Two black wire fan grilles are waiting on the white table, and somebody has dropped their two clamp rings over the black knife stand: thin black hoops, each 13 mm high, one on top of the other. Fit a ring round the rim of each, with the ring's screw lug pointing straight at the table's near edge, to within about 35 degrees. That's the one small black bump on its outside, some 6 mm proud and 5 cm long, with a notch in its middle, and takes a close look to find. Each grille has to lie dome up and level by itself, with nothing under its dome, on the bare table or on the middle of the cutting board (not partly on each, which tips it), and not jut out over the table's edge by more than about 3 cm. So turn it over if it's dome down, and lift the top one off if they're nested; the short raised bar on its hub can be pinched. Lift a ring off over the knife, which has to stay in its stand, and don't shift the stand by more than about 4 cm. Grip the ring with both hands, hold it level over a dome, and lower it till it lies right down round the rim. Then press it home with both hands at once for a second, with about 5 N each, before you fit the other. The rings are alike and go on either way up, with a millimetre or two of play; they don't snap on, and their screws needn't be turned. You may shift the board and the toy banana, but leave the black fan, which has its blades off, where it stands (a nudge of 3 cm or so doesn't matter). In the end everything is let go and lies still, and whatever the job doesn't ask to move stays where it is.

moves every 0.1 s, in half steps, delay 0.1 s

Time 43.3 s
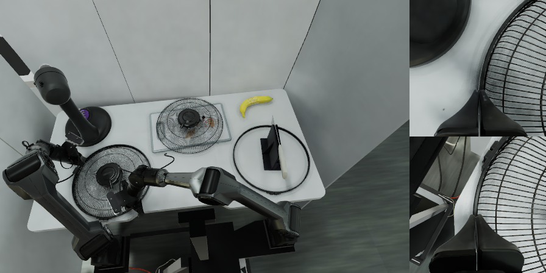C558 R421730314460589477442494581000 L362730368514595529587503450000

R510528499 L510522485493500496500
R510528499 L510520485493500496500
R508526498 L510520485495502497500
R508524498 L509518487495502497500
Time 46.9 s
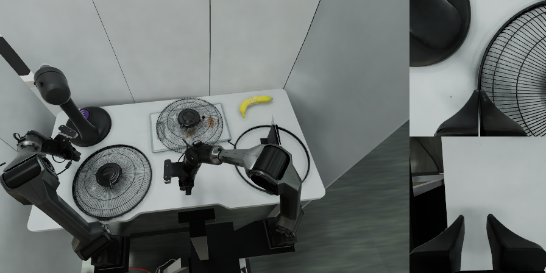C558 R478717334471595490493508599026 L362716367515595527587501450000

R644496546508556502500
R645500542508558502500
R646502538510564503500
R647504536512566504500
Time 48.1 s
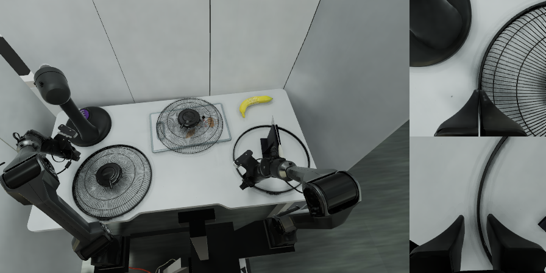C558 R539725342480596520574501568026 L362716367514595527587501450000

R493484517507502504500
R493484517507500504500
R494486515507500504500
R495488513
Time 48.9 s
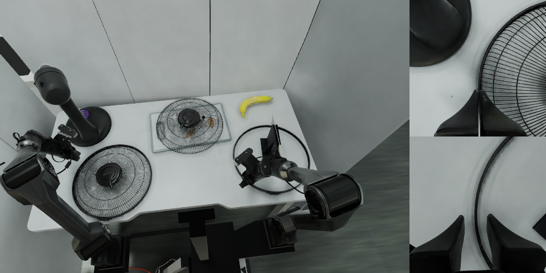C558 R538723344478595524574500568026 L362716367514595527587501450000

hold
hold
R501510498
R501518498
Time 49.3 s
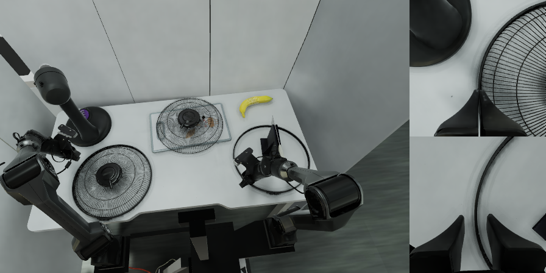C558 R538723344478595524574500568026 L362716367514595527587501450000

R503538495
R507556488495500497500
R508556486495500497500
R507548488496500495500
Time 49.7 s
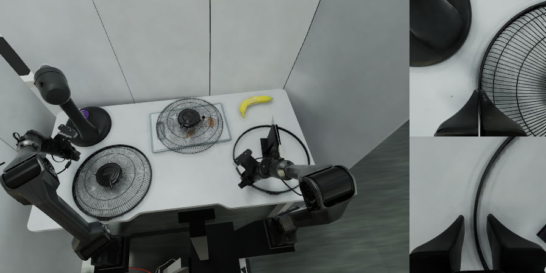C558 R538728345477594525574499568026 L362716367514595527587501450000

R507532488
R507520488
R504512484
R502512483494498499500
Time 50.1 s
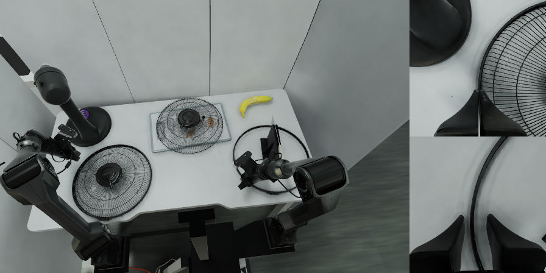C558 R538731346478594526574498567026 L362716367514595527587501450000

R502512483494498499500
R502512483494498499500
R503508486
R502504492
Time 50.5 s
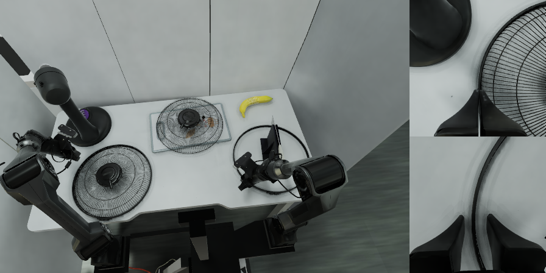C558 R538732345479594525574499567026 L362716367514595527587501450000

R500502496
R500502496
R499502497
hold
hold
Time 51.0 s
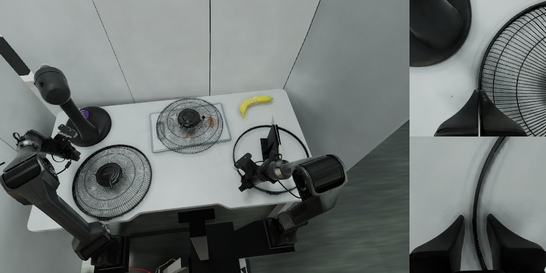C558 R539732344479595524573499568026 L362716367514595527587501450000

hold
R500500500500502500480
R500500500500502500480
R500500500500502500492
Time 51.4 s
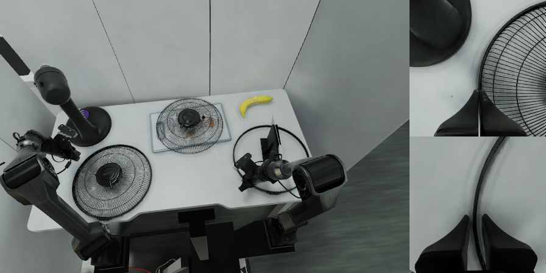C558 R539732344479595524574499568009 L362716367514595527587501450000

hold
hold
hold
R500490500
R500482500502500496500
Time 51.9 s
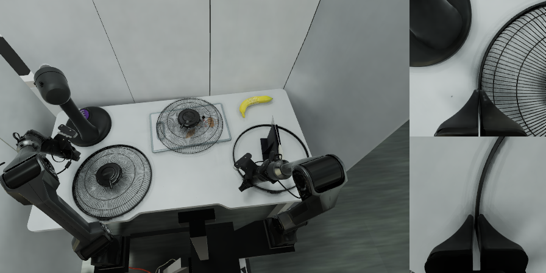C558 R539732344479595524574499567004 L362716367514595527587501450000

R499464502
R497450505
R497454510
R496462512
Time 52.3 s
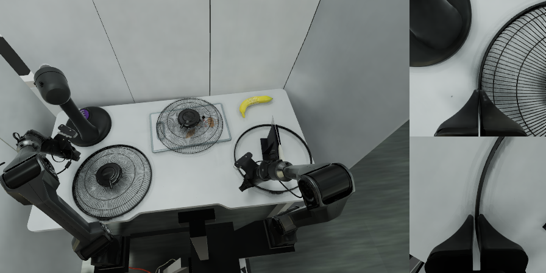C558 R539728342481596523575499566004 L362716367514595527587501450000

R496474512506498501500
R495482513506498501500
R495486513506498501500
R495488513506498501500
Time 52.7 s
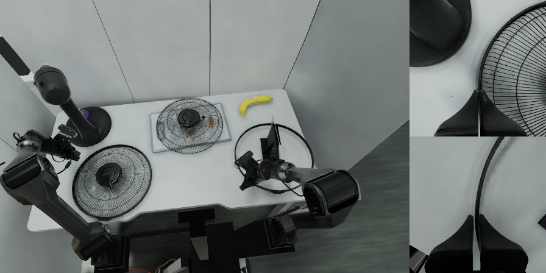C558 R539726342481596522575499566004 L362716367514595527587501450000

R495488513506496501500
R495488513506496501500
R496490512505498503500
R498492508
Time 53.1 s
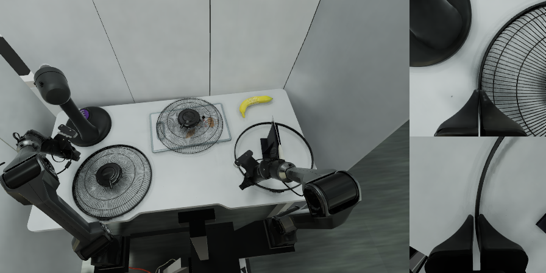C558 R539725343481595524575498567004 L362716367514595527587501450000

R498496504
hold
hold
hold
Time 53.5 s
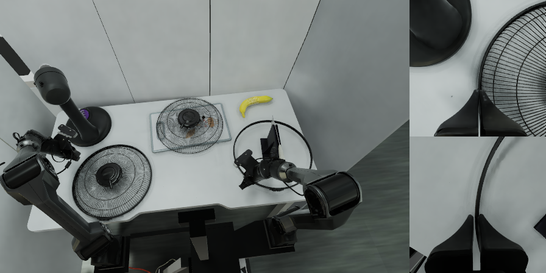C558 R539724344480595524573498568004 L362716367514595527587501450000

R502506501
R500512500
R500528500
R503542499
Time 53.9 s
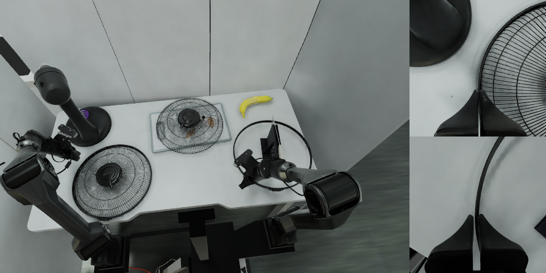C558 R538725344479595525574499567004 L362716367514595527587501450000

R504544497500500496500
R506540497
R506528497
R506520494
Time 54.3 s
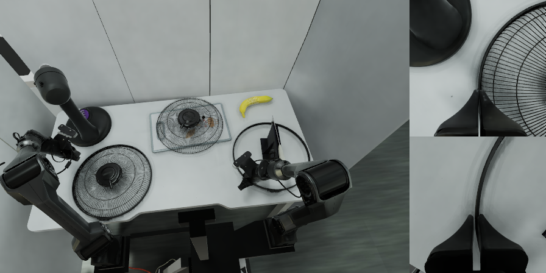C558 R538730345480595525574498567004 L362716367514595527587501450000

R507514492
R505512491
R506512489
R507510490
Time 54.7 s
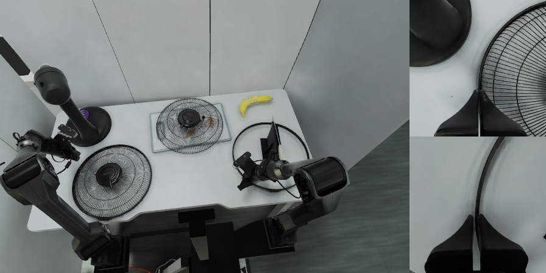C558 R538731345479594526574498567004 L362716367514595527587501450000

R507508492
R502504496
hold
hold
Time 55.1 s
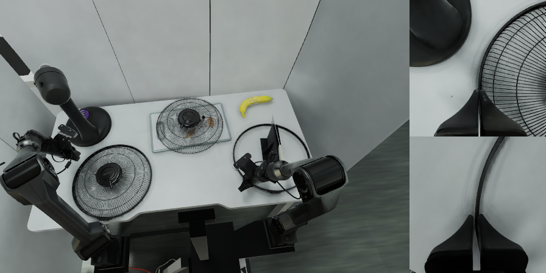C558 R539732344481595525574497567004 L362716367514595527587501450000

hold
hold
R500500500498500499522
R500500500498500499522
R500496500498500499511
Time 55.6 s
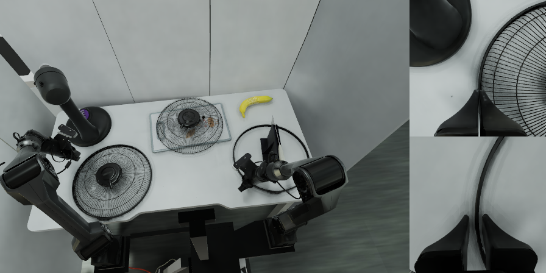C558 R539732344481595525574497567020 L362716367514595527587501450000

R498492499
R497472501498500504500
R495452502499498506500
R496448500499498506500
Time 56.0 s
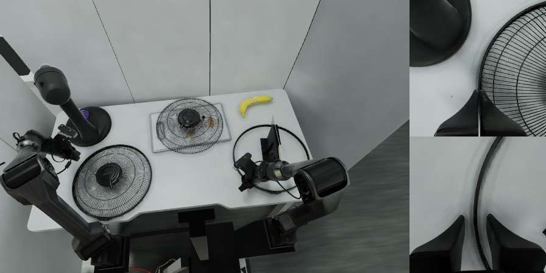C558 R539730344481595525574497567025 L362716367514595527587501450000

R500452500
R500468500
R501480503
R501490503
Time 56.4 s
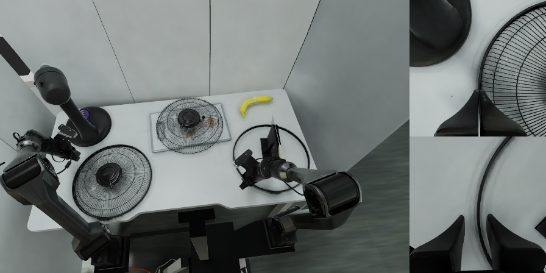C558 R538724343479595524573499568025 L362716367514595527587501450000

R501492503
R500492504
R500492504
R501494503
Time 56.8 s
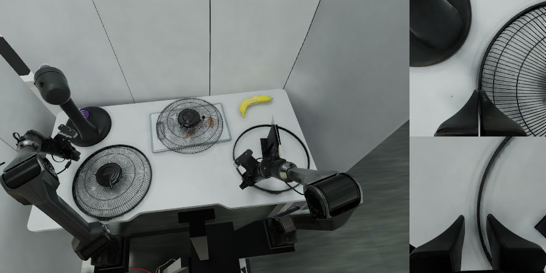C558 R538724343479595524573499568025 L362716367514595527587501450000

R501496503
hold
hold
hold
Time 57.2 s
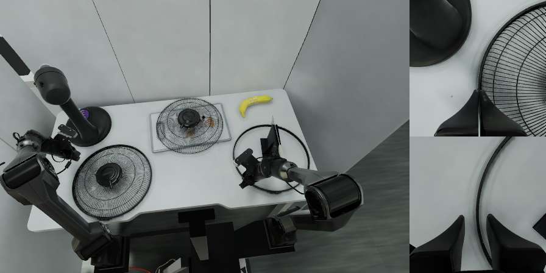C558 R539723344479595524573499568025 L362716367514595527587501450000

hold
R500510500
R499518502499500502500
R501538503
R503554504498502499500
R504554500
R507548499498502495500
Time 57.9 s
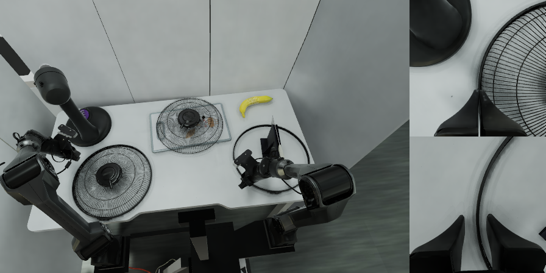C558 R538728345478595523573501568025 L362716367514595527587501450000

R508532498
R507522495
R507514492
R506512489
